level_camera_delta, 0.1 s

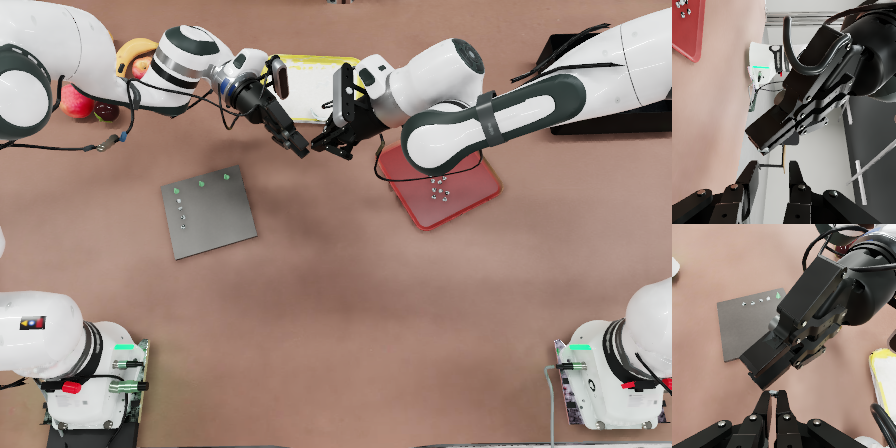R -47 845 490, -70 71 -2, -1 1 100, 8. L -82 837 478, 69 4 -73, 4 -100 -2, 29. Camera 1045, -1 94 35, 100 1 0

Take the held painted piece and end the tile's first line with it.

R500494501501499500492 L511503514498495495501
